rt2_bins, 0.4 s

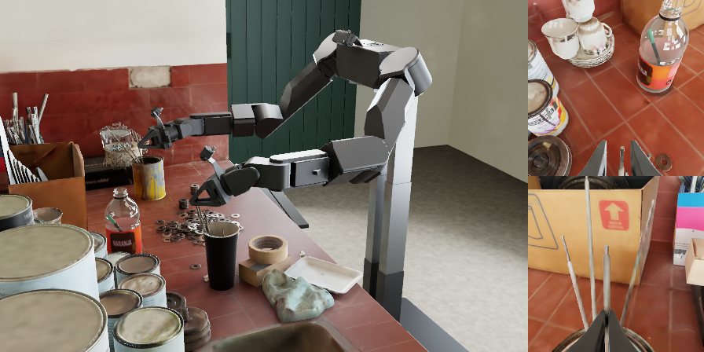R 802 -329 188, 94 27 -20, 27 -96 -6, 3. L 795 330 234, 73 -47 -49, -56 -83 -4, 16. Base. Camera 1148 1648 792, -35 -87 -34, -93 38 0

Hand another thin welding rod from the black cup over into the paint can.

0 128 128 128 128 128 128 198 133 124 123 127 129 127 255 128 128 128
